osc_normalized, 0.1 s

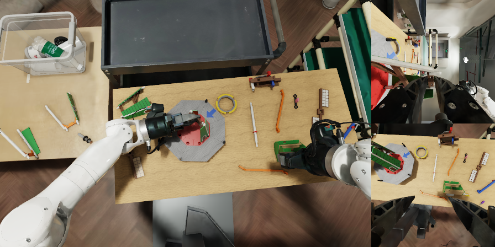R 350 -282 265, 20 9 -98, 12 -99 -6, 75. L 488 -19 184, 20 -98 0, 0 0 100, 11. Camera 308 22 861, 24 -1 -97, -4 -100 0

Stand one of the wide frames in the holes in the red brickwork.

[0.000, 0.000, 0.000, 0.000, 0.000, 0.000, -1.00, 0.000, -0.004, -0.008, 0.000, 0.000, 0.000, 1.00]
